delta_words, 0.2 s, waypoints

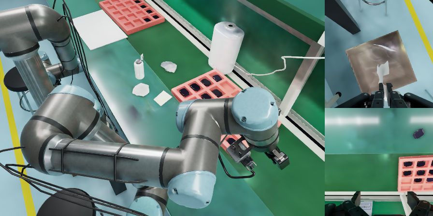R 294 594 331, 42 88 22, -49 2 87, 87. L -613 1060 937, 0 100 0, -100 0 -10, 9. Camera 1011, 0 78 63, 100 0 0

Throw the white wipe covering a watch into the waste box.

R open 1 L left 4 down 6 tipaway 0 close 9
